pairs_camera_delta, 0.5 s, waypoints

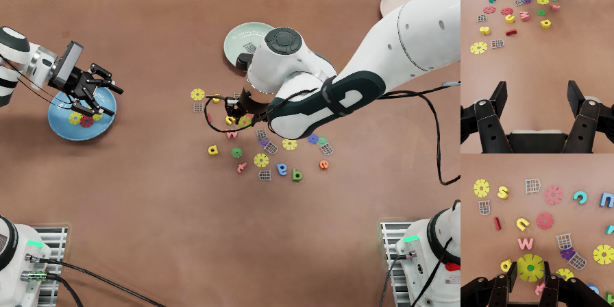R 40 -88 1108, -17 36 92, 98 14 13, 40. L -311 -138 1124, 82 41 40, -23 88 -42, 70. Camera 1083, 0 -42 -91

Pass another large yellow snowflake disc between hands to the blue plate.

R: position x=-86 y=-35 z=-16 rotation rx=-1.7 ry=-2.8 rz=+4.6 grip=-40 | L: position x=+77 y=-23 z=-17 rotation rx=-0.7 ry=+5.3 rz=-4.7
